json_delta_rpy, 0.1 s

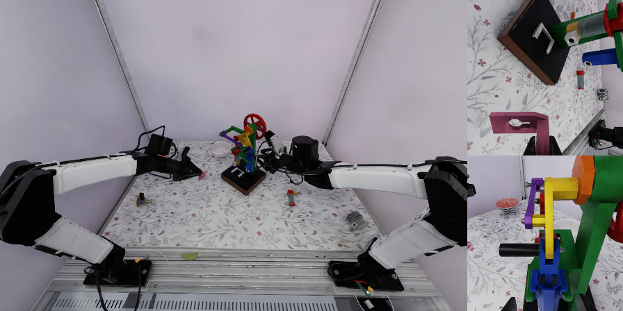R 346 -86 239, 65 72 -25, 74 -67 1, 46. L 314 165 172, 33 -73 -60, -11 -66 74, 9. Camera -176 4 666, 77 2 -64, 1 -100 -2

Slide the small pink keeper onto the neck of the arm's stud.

{"right": {"grip": 0.50}, "left": {"position": {"x": 8.1, "y": -4.2, "z": 7.6}, "rotation": {"roll": -3.1, "pitch": -0.1, "yaw": 2.4}, "grip": 0.00}}
